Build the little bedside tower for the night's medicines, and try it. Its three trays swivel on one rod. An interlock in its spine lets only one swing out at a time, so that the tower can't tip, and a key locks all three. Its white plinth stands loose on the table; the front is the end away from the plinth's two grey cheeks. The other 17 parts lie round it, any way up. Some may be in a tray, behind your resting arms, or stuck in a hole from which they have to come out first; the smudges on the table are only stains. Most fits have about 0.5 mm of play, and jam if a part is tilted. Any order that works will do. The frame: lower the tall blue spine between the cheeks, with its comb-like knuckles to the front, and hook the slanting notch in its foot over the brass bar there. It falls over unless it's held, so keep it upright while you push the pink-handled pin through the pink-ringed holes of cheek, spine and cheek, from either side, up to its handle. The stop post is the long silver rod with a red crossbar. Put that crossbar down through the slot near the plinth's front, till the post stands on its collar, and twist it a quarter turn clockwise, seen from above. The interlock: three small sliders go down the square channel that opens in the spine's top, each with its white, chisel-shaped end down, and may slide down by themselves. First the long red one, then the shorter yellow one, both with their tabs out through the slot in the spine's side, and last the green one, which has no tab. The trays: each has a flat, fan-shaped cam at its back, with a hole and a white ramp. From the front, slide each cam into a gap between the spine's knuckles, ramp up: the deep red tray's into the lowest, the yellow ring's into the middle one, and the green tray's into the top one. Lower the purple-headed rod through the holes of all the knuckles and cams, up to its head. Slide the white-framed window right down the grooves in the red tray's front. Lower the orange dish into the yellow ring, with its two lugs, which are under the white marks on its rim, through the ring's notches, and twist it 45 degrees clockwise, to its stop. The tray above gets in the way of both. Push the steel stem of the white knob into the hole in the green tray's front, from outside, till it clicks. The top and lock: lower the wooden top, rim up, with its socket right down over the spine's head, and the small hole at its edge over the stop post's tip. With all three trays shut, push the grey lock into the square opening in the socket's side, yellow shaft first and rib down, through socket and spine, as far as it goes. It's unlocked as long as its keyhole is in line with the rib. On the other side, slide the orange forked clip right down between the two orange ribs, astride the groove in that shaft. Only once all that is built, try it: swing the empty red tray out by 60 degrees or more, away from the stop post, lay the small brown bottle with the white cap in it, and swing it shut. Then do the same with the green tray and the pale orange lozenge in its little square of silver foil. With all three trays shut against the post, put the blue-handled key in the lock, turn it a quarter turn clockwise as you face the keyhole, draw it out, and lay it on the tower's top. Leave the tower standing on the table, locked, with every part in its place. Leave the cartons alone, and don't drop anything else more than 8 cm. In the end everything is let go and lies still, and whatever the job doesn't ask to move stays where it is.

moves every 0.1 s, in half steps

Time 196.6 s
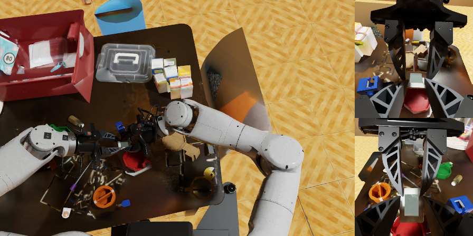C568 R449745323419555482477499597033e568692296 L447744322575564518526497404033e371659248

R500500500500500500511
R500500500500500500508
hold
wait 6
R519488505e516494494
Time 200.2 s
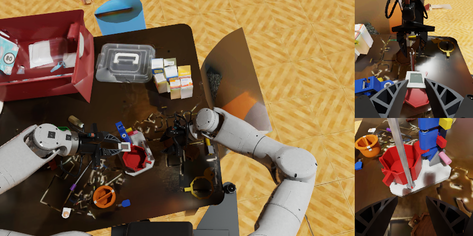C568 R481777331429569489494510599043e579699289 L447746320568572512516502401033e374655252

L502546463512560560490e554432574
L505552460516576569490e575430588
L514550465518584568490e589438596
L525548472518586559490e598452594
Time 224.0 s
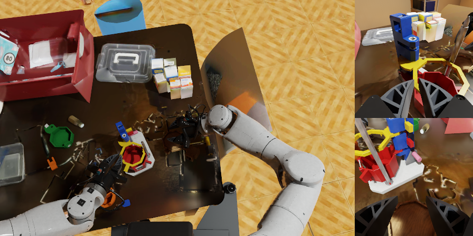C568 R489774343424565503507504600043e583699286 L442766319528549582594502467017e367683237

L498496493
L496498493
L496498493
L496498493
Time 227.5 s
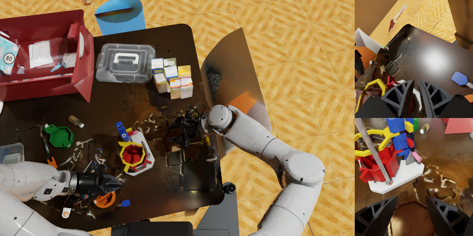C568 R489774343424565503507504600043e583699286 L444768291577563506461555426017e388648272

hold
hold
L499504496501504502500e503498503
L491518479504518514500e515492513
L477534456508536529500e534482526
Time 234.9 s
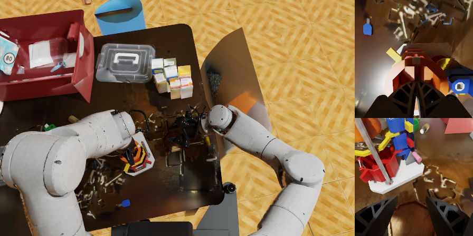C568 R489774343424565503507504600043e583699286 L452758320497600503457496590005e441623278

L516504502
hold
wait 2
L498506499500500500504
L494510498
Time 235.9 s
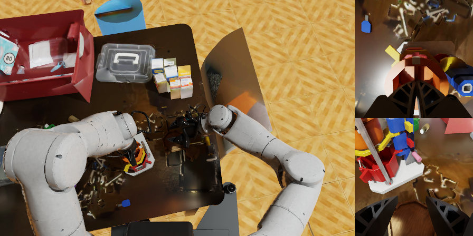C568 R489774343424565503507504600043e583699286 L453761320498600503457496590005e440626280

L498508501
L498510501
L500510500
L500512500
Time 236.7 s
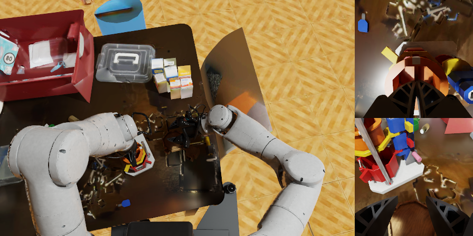C568 R489774343424565503507504600043e583699286 L453764320498600503457496590005e441628282

L498508499
L498508499
L500508500
L500508500
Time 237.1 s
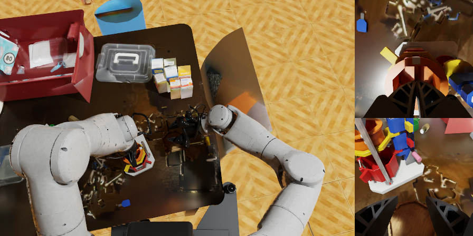C568 R489774343424565503507504600043e583699286 L452766320498600503457496590005e441629283

L500506500
L500506500
L500508500
L500510500
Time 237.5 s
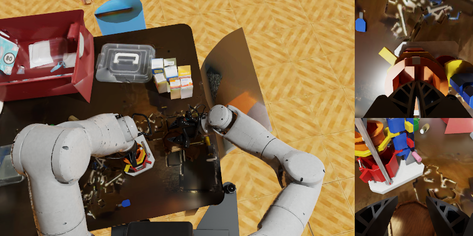C568 R489774343424565503507504600043e583699286 L453767320498600503457496590005e441629284

L500510500
L498508499
L498506499
hold
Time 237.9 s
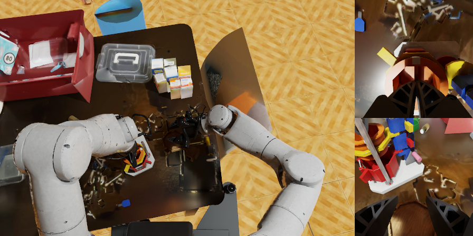C568 R489774343424565503507504600043e583699286 L452768320498600503457496590005e441630285

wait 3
L500502500
L500506500498498499500
L500508500
L500508500
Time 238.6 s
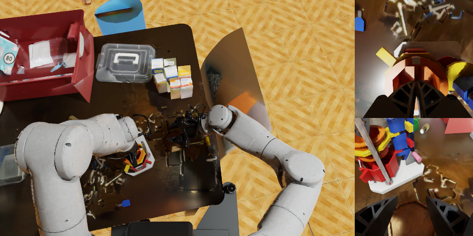C568 R489774343424565503507504600043e583699286 L452769320498600502457497590005e441631286

L500506500
L500506500
L500506500
L500506500
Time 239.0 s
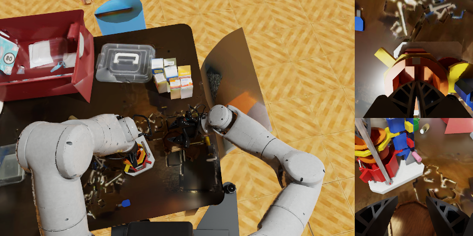C568 R489774343424565503507504600043e583699286 L452771320498600502456497590005e441632286

L500504500
L500504500
L500506500
L500504500
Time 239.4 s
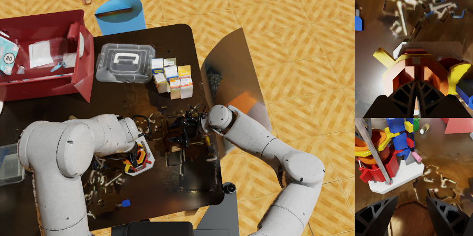C568 R489774343424565503507504600043e583699286 L452771320498600502456497590005e441633287

hold
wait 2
L500500500499514502490
L499502502499530502495
L499502502499536502495
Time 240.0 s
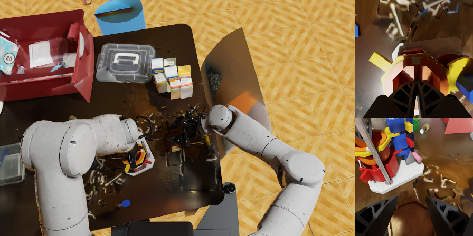C568 R489774343424565503507504600043e583699286 L452772321498600502470497595005e442633287

L498500499499536502495
L498500499500536500495
L498500499500534500495
L498500499499534502495
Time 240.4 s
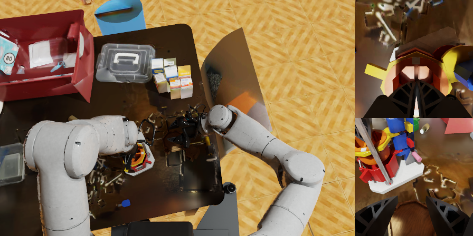C568 R489774343424565503507504600043e583699286 L452772321498600503495497600005e444633287

L500500500499536502495
L500500500499536502495
L500500500499536502495
L500500500499536502495
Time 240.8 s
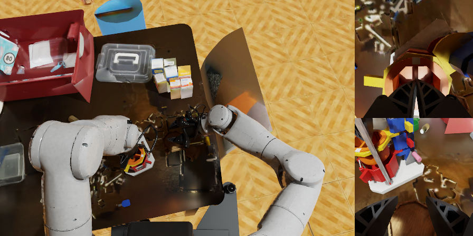C568 R489774343424565503507504600043e583699286 L452772321498600503522497597005e446633286

L498500499499536502495
L498500499499520502495
hold
hold
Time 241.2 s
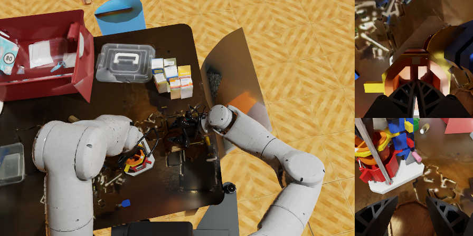C568 R489774343424565503507504600043e583699286 L452772321498600503534498594005e448633286

hold
L498500499500500500514
L498500499500500500509
L500500500500500500506
hold
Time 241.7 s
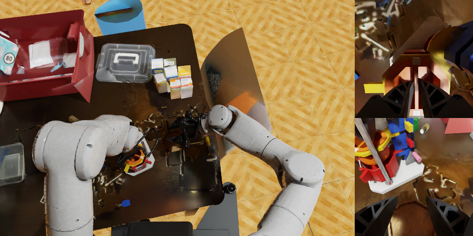C568 R489774343424565503507504600043e583699286 L452772321497600503534498594014e447632285

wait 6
L500476500e484484489
L501434498e456456465
L504420501e450450457
L505452505e470472473
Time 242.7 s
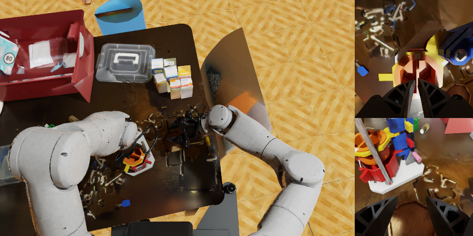C568 R489774343424565503507504600043e583699286 L452761320497600503534498594014e441626281

L503486505
hold
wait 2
L480494511497490495500e481500501
L431482532492468485500e443506503
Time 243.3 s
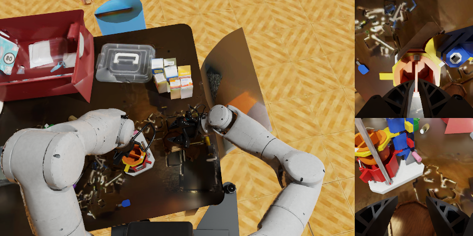C568 R489774343424565503507504600043e583699286 L449760322500600501528499596014e438626280

L386476544490450476500e414510503
L395482534493458481500e425512501
L446494514496480493500e463508500
L488500505499494498500
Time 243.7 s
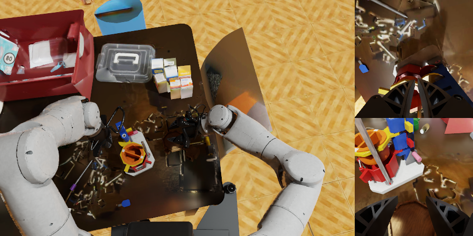C568 R489774343424565503507504600043e583699286 L434757327510599497507502600014e426627280

hold
hold
hold
L490508507501498498500e496508507
L457530525501492496500e491528524
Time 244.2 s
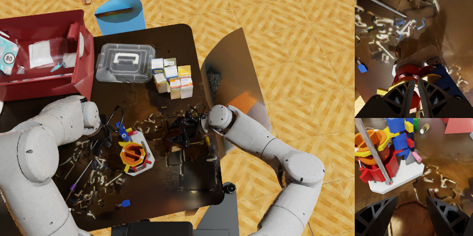C568 R489774343424565503507504600043e583699286 L432758328512599498506502600014e425630282

L409560543502484499500e484556548
L358586547501482502500e476584562
L321600537502484507500e471608565
L299600518501490513500e471620558
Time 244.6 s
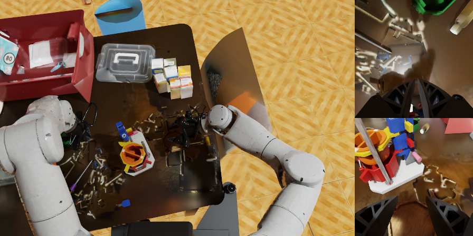C568 R489774343424565503507504600043e583699286 L403773338511599502495498600014e421646293

L302592496498498516500e472622546
L322576483497504518500e474614532
L363556476496508515500e481590517
L418532481495508511500e487556509
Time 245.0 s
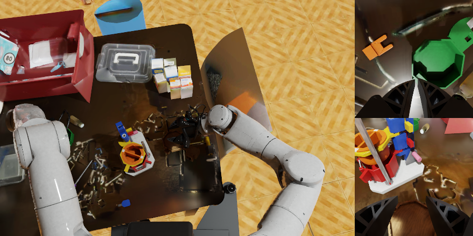C568 R489774343424565503507504600043e583699286 L372786336501600501499499600014e416665299

L468514489496504505500e495524503
L494504498
hold
hold
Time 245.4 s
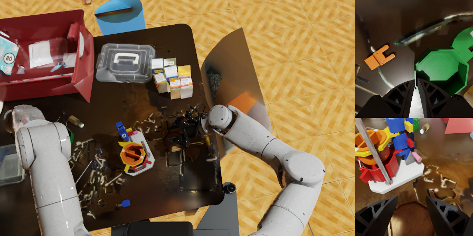C568 R489774343424565503507504600043e583699286 L370787336500600500500500600014e416668299

hold
hold
L498512499500500500510
L499524498500500500510
L501524498500500500506
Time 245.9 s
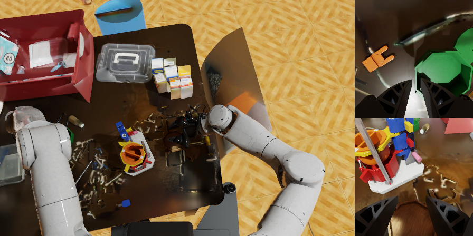C568 R489774343424565503507504600043e583699286 L370790335500600500500500600023e415670299

L500524500
L499526502
L499524498
L499522498
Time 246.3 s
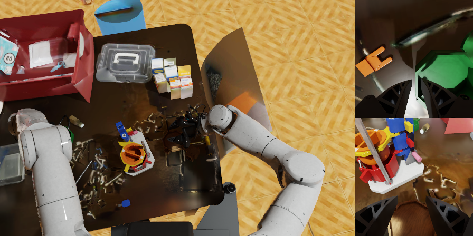C568 R489774343424565503507504600043e583699286 L369794335500600500500500600024e415674299

L498524499
L500520500
L500514500
L499506502502498501476
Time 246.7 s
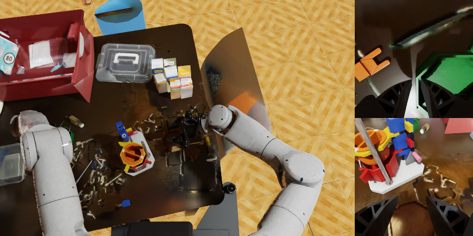C568 R489774343424565503507504600043e583699286 L369797335500600500500500600017e414676299

L500502500502498501476
L502500499500500500489
hold
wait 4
L500490500
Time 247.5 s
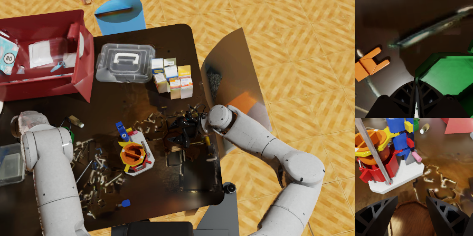C568 R489774343424565503507504600043e583699286 L369797335500600500500500600003e414676299

L500480500
L499472502
L499470504
L499468504
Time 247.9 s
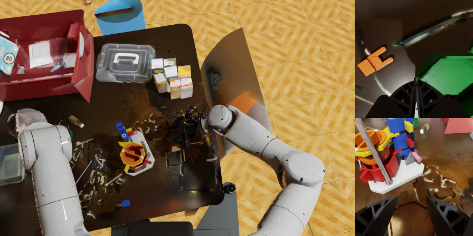C568 R489774343424565503507504600043e583699286 L369792335500600500500500600003e415672299

L499468502
L499468502
L499468502
L499468502
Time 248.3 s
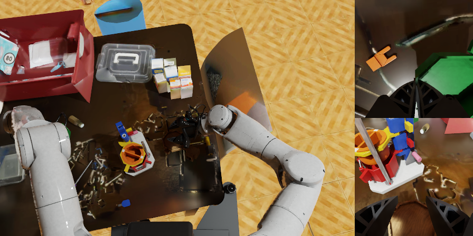C568 R489774343424565503507504600043e583699286 L369786335500600500500500600003e416667299

L499474502
L499486502
hold
hold
